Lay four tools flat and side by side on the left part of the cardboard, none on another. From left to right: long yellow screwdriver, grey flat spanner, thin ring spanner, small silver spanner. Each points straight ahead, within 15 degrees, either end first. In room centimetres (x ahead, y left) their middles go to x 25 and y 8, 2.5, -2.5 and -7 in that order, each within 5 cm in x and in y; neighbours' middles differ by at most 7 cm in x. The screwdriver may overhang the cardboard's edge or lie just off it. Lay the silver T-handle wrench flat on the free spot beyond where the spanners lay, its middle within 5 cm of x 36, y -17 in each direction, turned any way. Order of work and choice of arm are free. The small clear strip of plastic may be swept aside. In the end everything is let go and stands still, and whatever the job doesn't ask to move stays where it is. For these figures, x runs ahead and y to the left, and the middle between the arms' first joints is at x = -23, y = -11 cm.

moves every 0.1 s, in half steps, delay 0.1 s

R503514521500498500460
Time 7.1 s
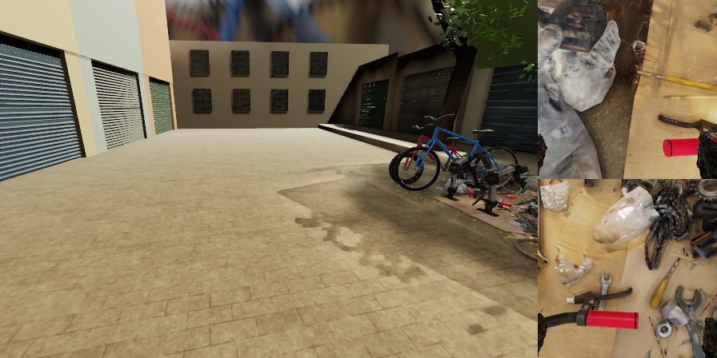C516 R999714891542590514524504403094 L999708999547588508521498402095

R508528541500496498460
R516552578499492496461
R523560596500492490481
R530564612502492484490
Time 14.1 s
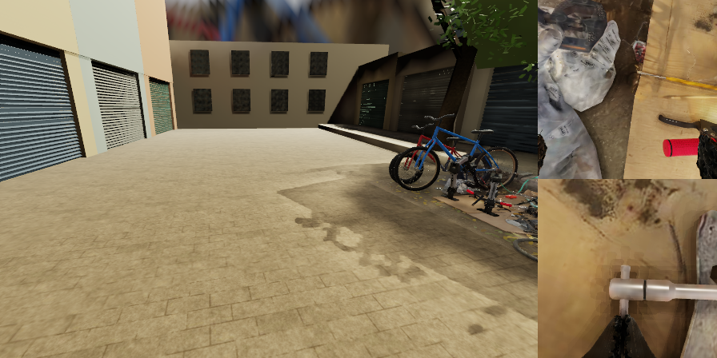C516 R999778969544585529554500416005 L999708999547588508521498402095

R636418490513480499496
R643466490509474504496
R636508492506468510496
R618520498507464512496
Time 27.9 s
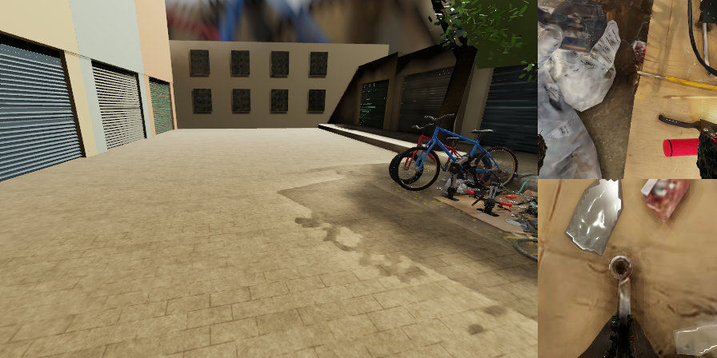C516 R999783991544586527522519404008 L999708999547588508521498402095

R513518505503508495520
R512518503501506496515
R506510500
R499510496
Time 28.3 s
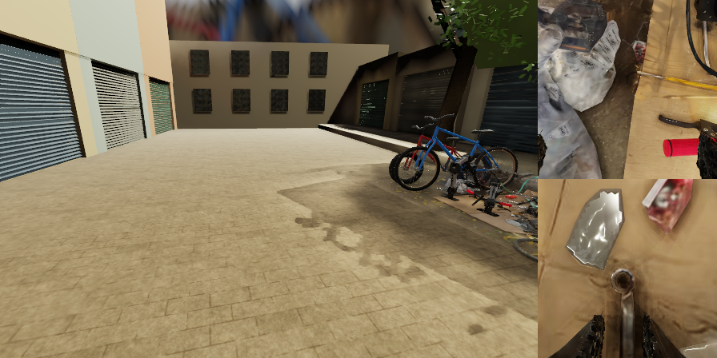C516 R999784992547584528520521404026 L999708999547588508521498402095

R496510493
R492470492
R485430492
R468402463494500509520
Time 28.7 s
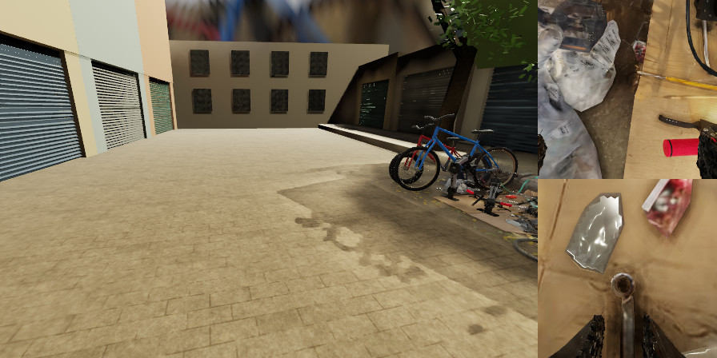C516 R999784992547584527519521404026 L999708999547588508521498402095

R458376436493500513520
R442384395491500518511 L511514482500500502468
R432392366490498522500 L521528464499498504468
R429414346491498527500 L539556433498496508483
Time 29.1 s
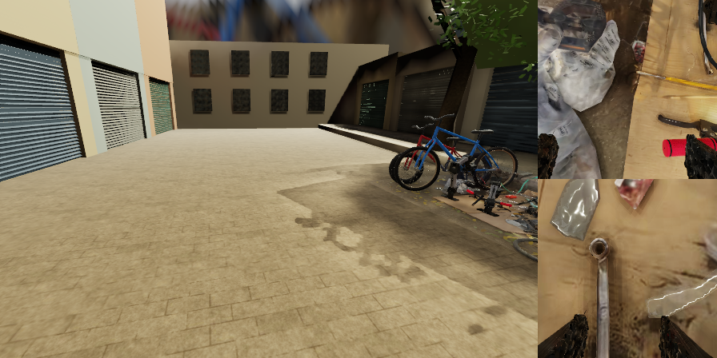C516 R999778983541589521516516403045 L999709999547588507520497402072

R426436348491496529500 L554570416498492508500
R419450354490492531500 L564578407500486508500
R411452359492490533500 L573582405500480506500
R411448360492488533500 L581588405500478506500
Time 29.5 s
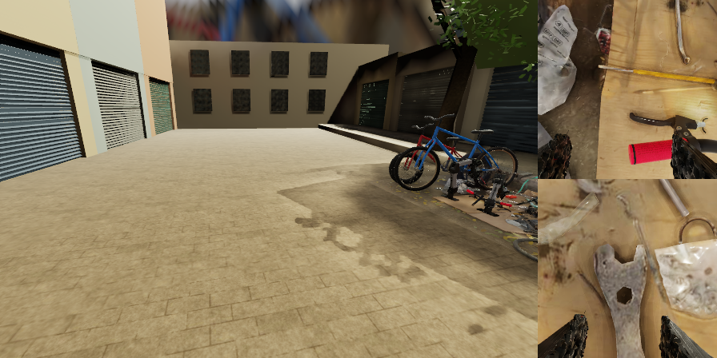C516 R999774955528595511510509401046 L999723999539592503515497401064

R411446359494488532500 L581592405500476506500
R408450358494488533500 L582590403500476506500
R402454356493488535500 L580590400499476506500
R401458360491486535500 L578594400499478506500
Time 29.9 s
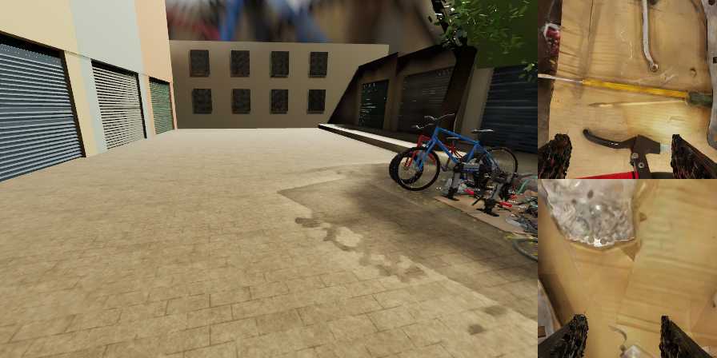C516 R999772934516599506508505400046 L999737988531595504519498402064

R397460359491486537500 L581588398499480504500
R404480381494486532500 L585582397498480501500
R411502400498486526500 L586580394498482500500
R429514439501486519500 L574586409498484500500
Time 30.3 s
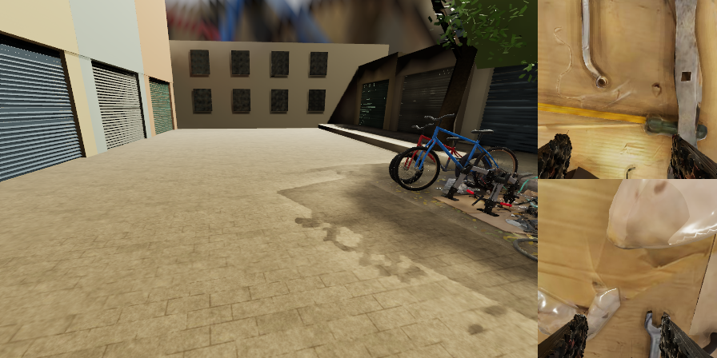C516 R999773911501600499508499400046 L999755970523597505524499403064

R449512467505488512500 L560590422500486502500
R477492492508490502500 L541574452500488500500
R491476502511492497500 L530558472501490496500
R494468507511494497500 L519528488501492494500
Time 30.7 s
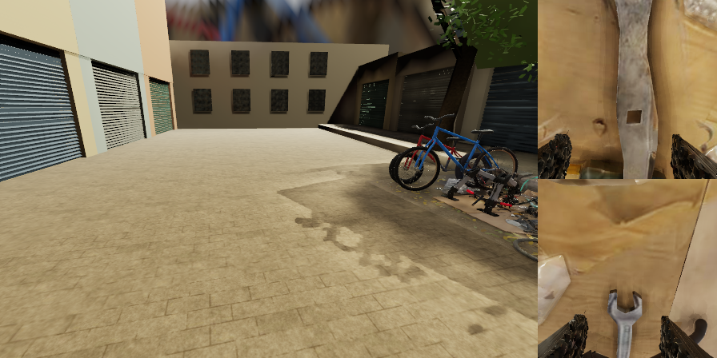C516 R999779904493600497511497401046 L999770959520598505528499404064

R490466506509494496500 L512514495501494496500
R488466505509494498500 L502514500
R486466505508496500500 L498514501505498503500
R486466505508496500500 L495516503505498503500
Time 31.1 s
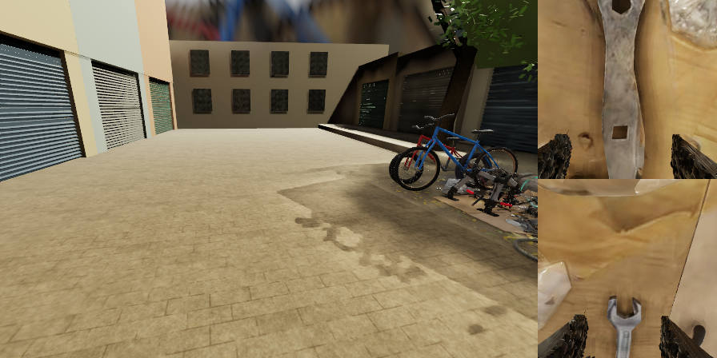C516 R999779904494600497511498401046 L999771957523597503529496404064

R486466507508496500500 L495514503505498503500
R486466505508496500500 L495514503505498503500
R486466505508496500500 L495514503505498503500
R486466505508496500500 L495514503505498503500
R486466507508496500500 L495514503505498503500
R486466505508496500500 L495514503505498503500
R486468505508496500500 L495510503
R484472504508496502500 L497504503
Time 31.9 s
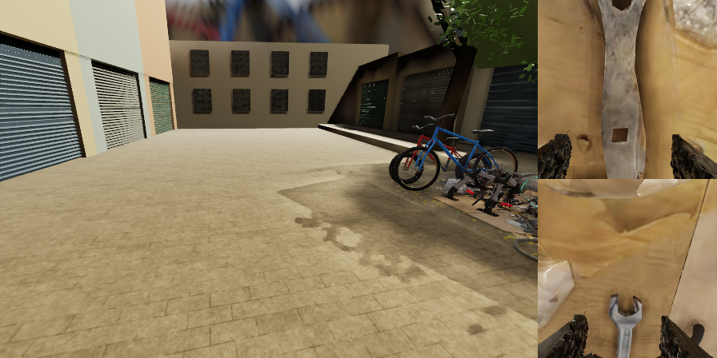C516 R999778905496600498512498401046 L999773957522597504530497405064

R485474502508498502500 L497500503
R485474502506498501500 L497500503
R485476502505498503500 L497500503
R485476502505498503500 L497500503
R485476502505498503500
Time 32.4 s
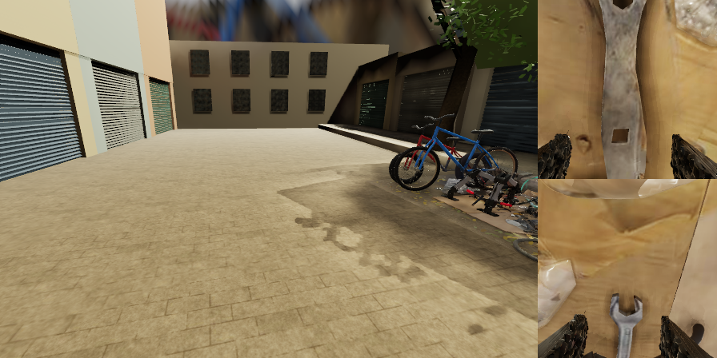C516 R999778905496600499512499401046 L999773957522597505530498405064

R485476502505498503500
R485476502505498503500
R485476502505498503500
R485478502
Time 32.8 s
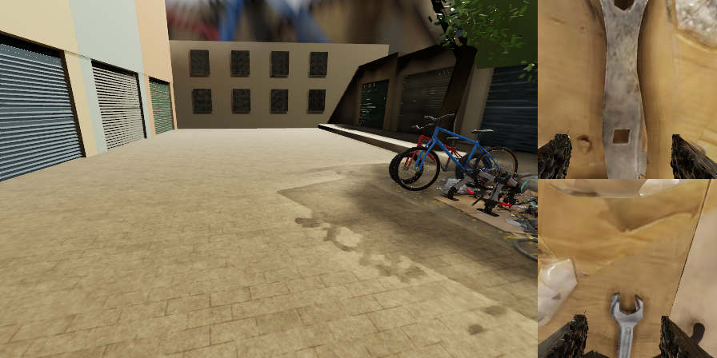C516 R999777905496600499513500401046 L999773958522597505530498405064

R489482501
R493490502
R498494501
R500494502
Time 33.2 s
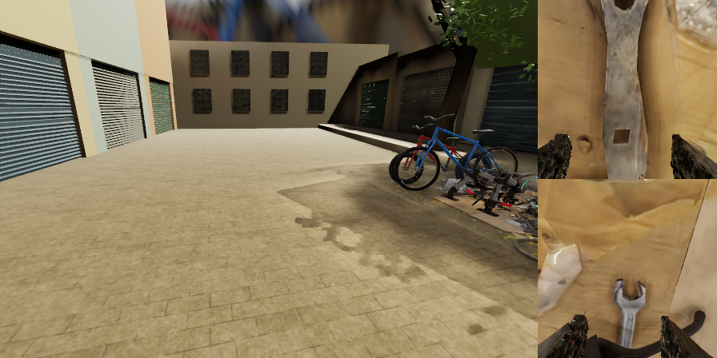C516 R999776905494600500513501401046 L999773958522597505530498405064

R500494500
R500494500 L493510496
R502494500 L485522492
R501494502 L485532492
R501494502 L491538496
R501494502 L502530499
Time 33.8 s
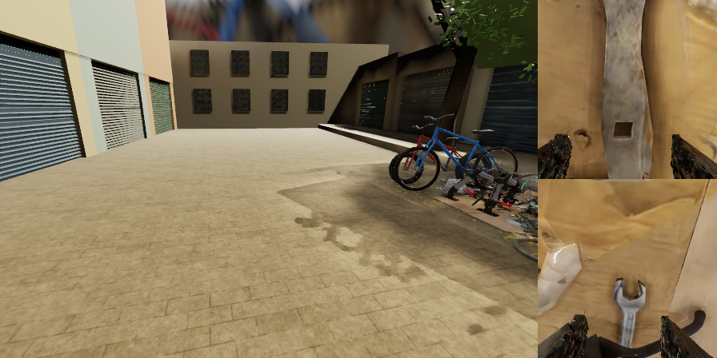C516 R999776905494600500513501401046 L999776957520598506530500405064

R501494502 L506530500
R501494502 L504532501
R502494500 L504534501
R504494501 L504534501
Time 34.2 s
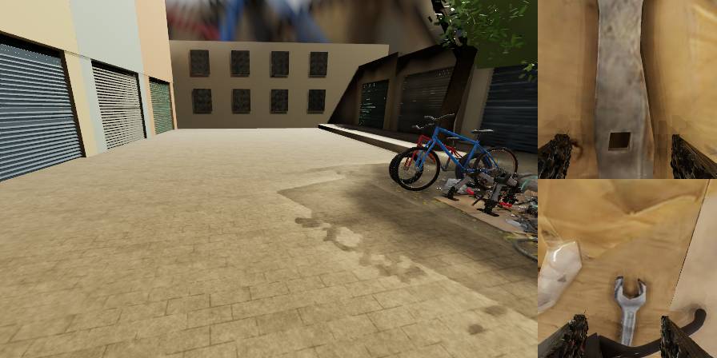C516 R999776905494600500513501401046 L999780957521598506530499405064

R504494501 L504532501
R504494501 L504532501
R504494501 L504532501
R506494501 L504532501
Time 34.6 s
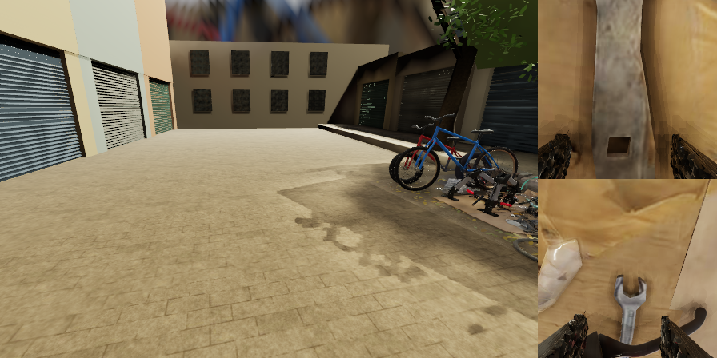C516 R999776905493600500513501401046 L999781957522597507530500405064

R506494501 L502530500
R506494501 L502530500
R506496501 L502532500
R506496501 L502532500
R504496501 L502530499
R504496501 L502530499
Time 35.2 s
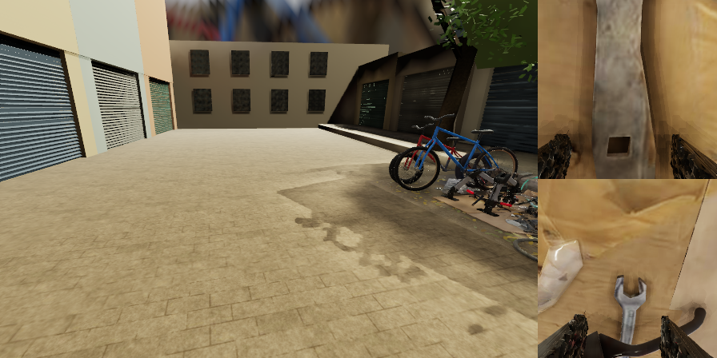C516 R999775905494600501513501401046 L999781957522597508530501404064

R504498501 L502530499
R504498501 L502530499
R504498501 L502530499
R504498501 L502530499
R504498501 L502530499
R502498500 L502530499
L502530499
L502530499
L502530499
L500516498498500500472
L500500500500500500472
L498500500500500502460
L500500502500500502464
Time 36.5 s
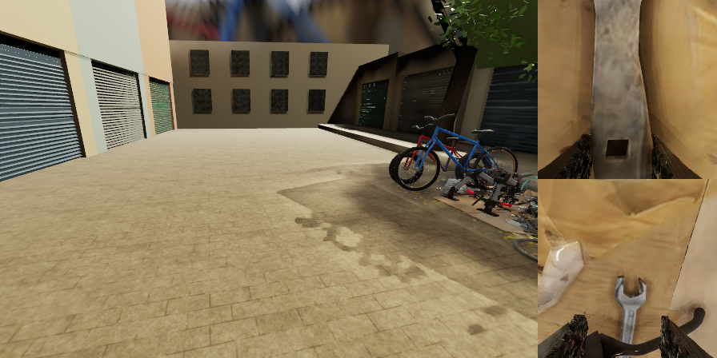C516 R999775905494600501513502401046 L999781957523597508530501405034

L500500502500500502469
L500500502500500502469
L500500502500500502469
L507480504
L513460507
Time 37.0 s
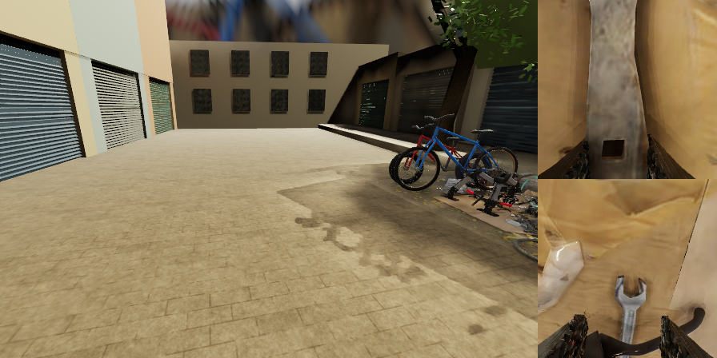C516 R999775905494600501513502401046 L999781957523597508530501405032

L530448512
L546442515
L546418522
L534398529
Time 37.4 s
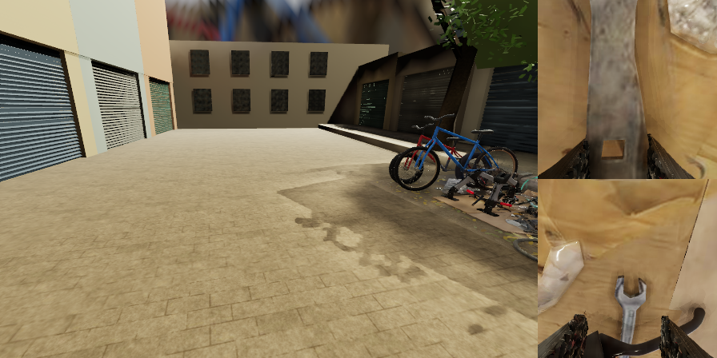C516 R999775905494600501513502401046 L999775956524597508531500405032

L532410570500506502490
L536434606500508500490
L539472642500510500490
L546482654499512496490
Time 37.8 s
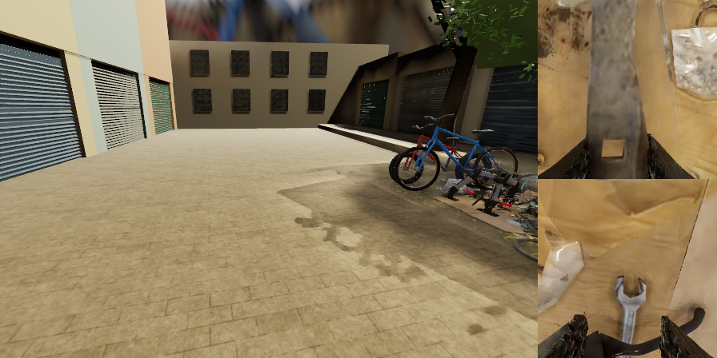C516 R999775905494600501513502401046 L999765967525596509531501405032

L555484645496516491490
L558488632495522488490
L564494615494524484490
L569504604494524482490
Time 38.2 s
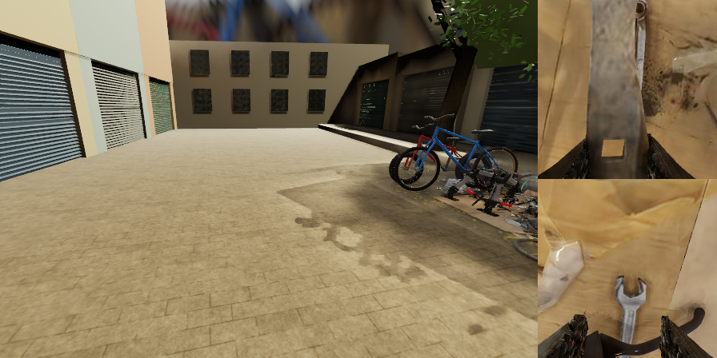C516 R999775905494600501513502401046 L999766997523597511531504405032

L563522569491520485490
L557534543491518487490
L550536514491516487490
L543534500491512487490
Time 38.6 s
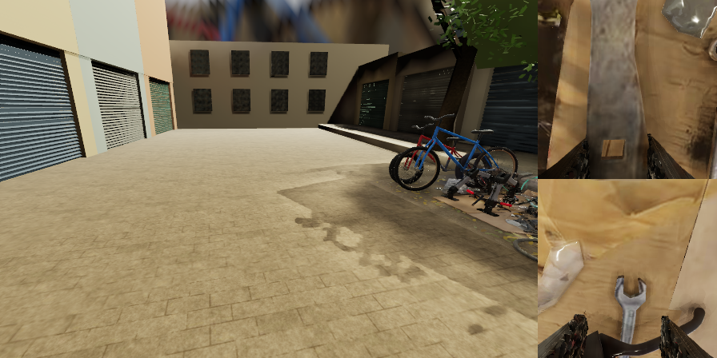C516 R999775905494600501513502401046 L999775999522597510528504404032

L539522493491510485490
L532518494491508485490
L525520492491508487490
L518526492492506490490
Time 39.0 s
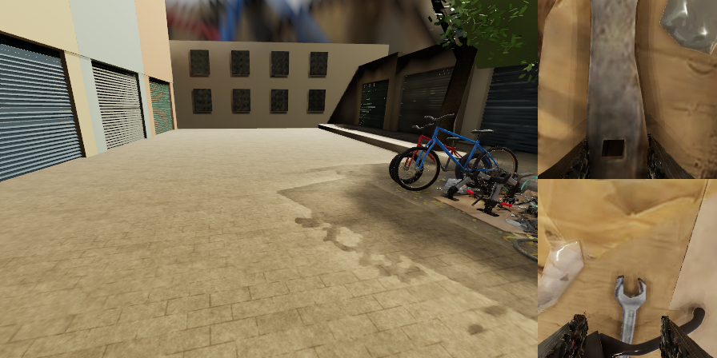C516 R999775905494600501513502401046 L999780999524597509525503403032

L515524491492506492490
L506524491491506496490
L500524492492506500490
L496524491491506502490
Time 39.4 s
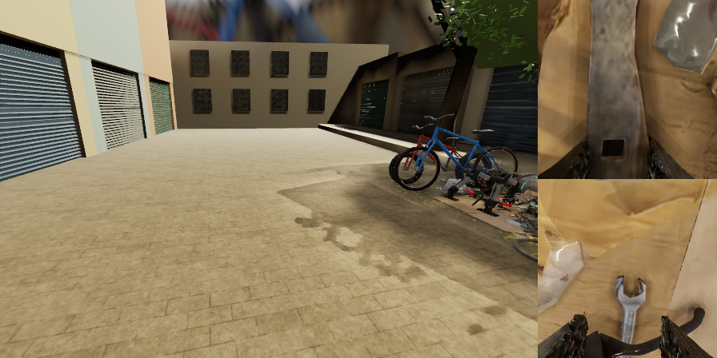C516 R999775905494600501513502401046 L999780999529595509525502403032

L496524491491506502490
L496524491491506502490
L496524491491506502490
L496524491491506502490
L496524491491506502490
L494524490491504502490
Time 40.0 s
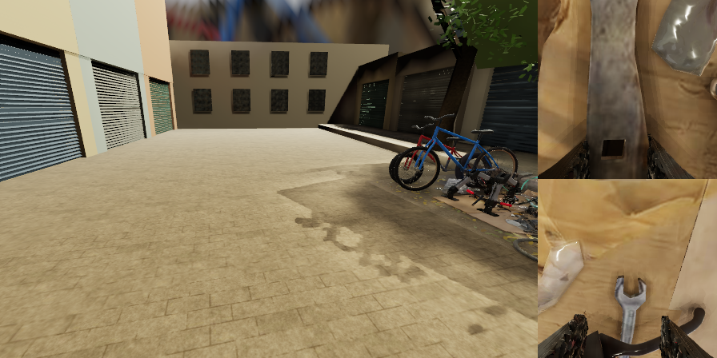C516 R999775905494600501513502401046 L999780999529595509524502403032

L494524490491504502490
L492524492491504504490
L490524491491504504490
L490524491491504504490
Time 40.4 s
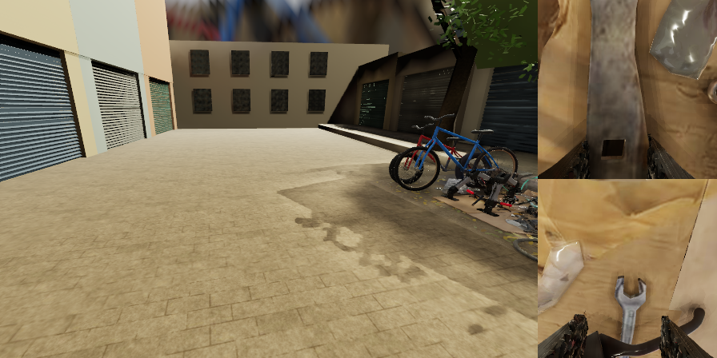C516 R999775905494600501513502401046 L999780999530595509524501403032

L490524491491504504490
L490524491490504506517
L488524491492504506517
L488524491492504506516
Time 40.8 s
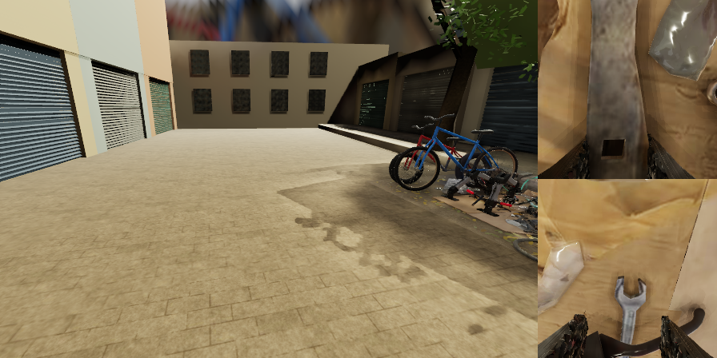C516 R999775905494600501513502401046 L999780999531595508524500403047

L484524496494502507500
L484524496494502507500
L484524496494502507500
L481484495494502507500
L477446494494502507500
L472414489494502507500
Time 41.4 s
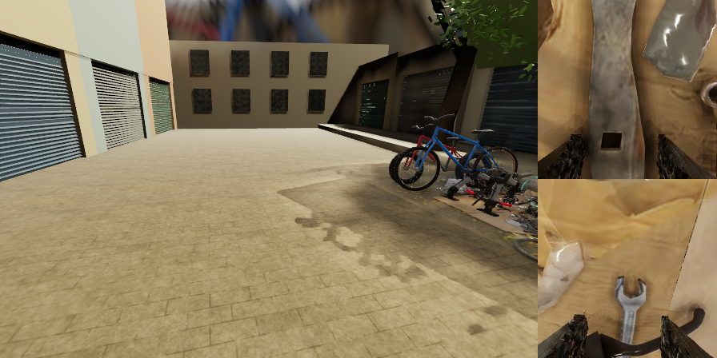C516 R999775905494600501513502401046 L999780999531595508524500403047

L469382484495502505500
L470382472493524496509
L465390460490544489509
L453408441489562487505
